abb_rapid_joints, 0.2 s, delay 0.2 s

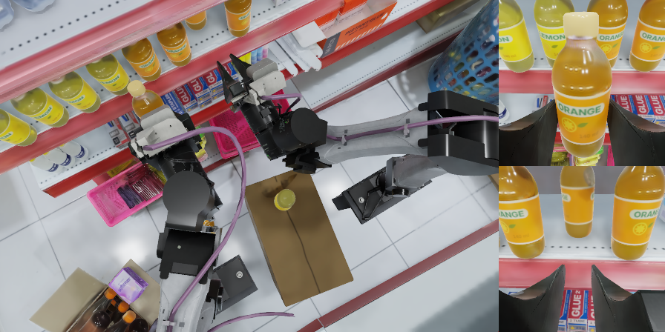R joints 53 96 49 71 49 -18, 369 -10 715, 96 1 27, 2 -100 -1, 26. L joints -37 55 43 13 -37 1, 326 152 739, 100 0 1, 0 -100 -1, 45. Camera 78 109 1229, 18 -11 -98, -50 -87 0
T_ROB_R: MoveAbsJ [53.0,95.6,48.7,71.2,49.4,-18.1], vmax, fine, tool0;
T_ROB_R: g_MoveTo 26.0;
T_ROB_L: MoveAbsJ [-36.9,55.2,43.2,13.0,-36.9,1.0], vmax, fine, tool0;
T_ROB_L: g_MoveTo 45.4;

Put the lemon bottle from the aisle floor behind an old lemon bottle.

T_ROB_R: MoveAbsJ [51.1,92.1,25.9,68.5,58.6,3.9], vmax, fine, tool0;
T_ROB_R: g_MoveTo 71.7;
T_ROB_L: MoveAbsJ [-49.7,69.8,51.3,18.0,-49.5,0.1], vmax, fine, tool0;
T_ROB_L: g_MoveTo 0.0;
